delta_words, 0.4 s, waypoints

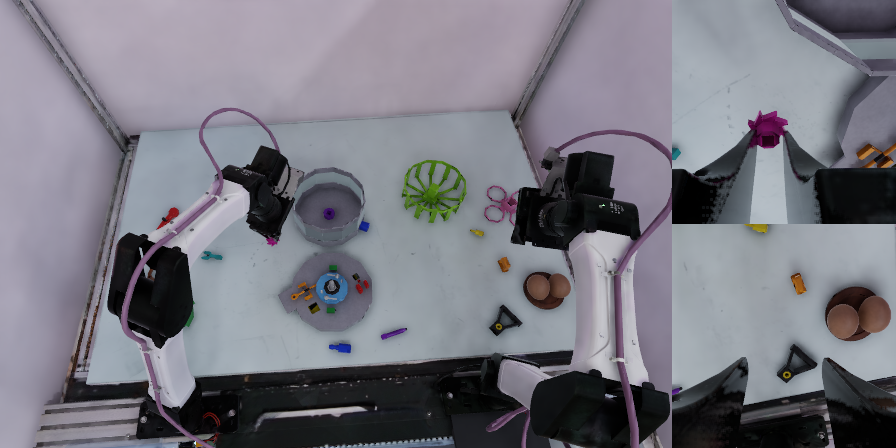R 364 708 368, 8 86 50, 99 0 -16, 51. L -158 840 450, 11 96 26, 90 1 -43, 16. Camera 923, -1 87 49, 100 1 0

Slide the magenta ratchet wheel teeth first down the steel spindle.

R right 0 tipaway 0 open 1 L right 123 up 53 near 98 tipnear 1 cw 29 close 16
